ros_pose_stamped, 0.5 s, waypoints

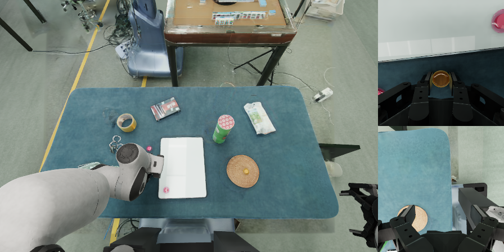R 245 -471 316, 0 -1 -100, -100 1 0, 85. L 382 180 21, 0 0 -100, -100 7 0, 27. Camera 255 -27 860, 40 4 -91, 4 -100 -2
right_pose: {position: {x: 0.2450, y: -0.4715, z: 0.3159}, orientation: {x: 0.702, y: -0.712, z: 0.002, w: 0.002}}
right_gripper: {position: 0.0850}
left_pose: {position: {x: 0.3820, y: 0.1801, z: 0.0208}, orientation: {x: -0.683, y: 0.731, z: 0.000, w: 0.001}}
left_gripper: {position: 0.0271}

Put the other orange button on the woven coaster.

right_pose: {position: {x: 0.2452, y: -0.4706, z: 0.3157}, orientation: {x: 0.702, y: -0.712, z: 0.002, w: 0.002}}
left_pose: {position: {x: 0.3847, y: 0.1373, z: 0.0624}, orientation: {x: -0.684, y: 0.730, z: 0.001, w: 0.003}}
left_gripper: {position: 0.0001}
